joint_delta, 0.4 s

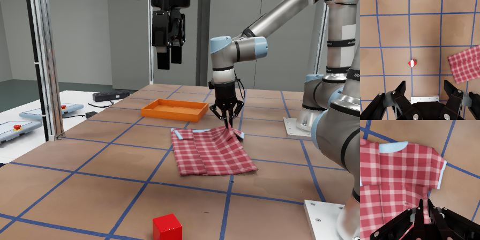R joints 109 -84 122 -120 -91 -270, 351 -114 81, -15 -6 -99, -93 -33 16, 12. L joints -70 -79 -97 -93 90 20, 438 392 359, 0 0 -100, 1 -100 0, 88. Camera 276 967 441, 23 -92 -31, -97 -24 1

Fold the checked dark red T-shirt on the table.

R502664236756501504488
